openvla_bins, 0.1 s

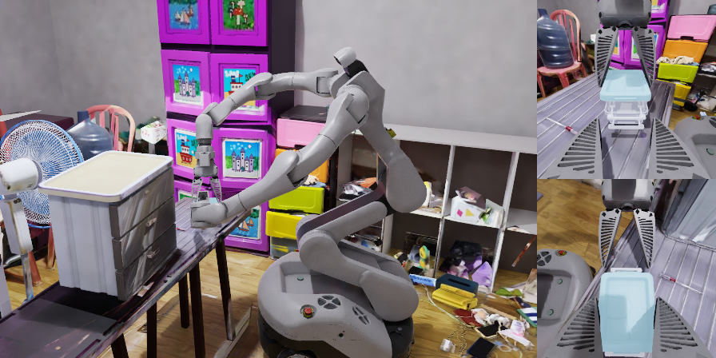R -253 103 1989, 4 100 -8, -100 4 -9, 95. L -245 164 1917, -7 14 99, 100 -4 7, 86. Base. Camera 862, 0 -94 -34

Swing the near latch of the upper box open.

129 127 127 128 128 128 192 128 126 129 126 128 128 184 128 128 128
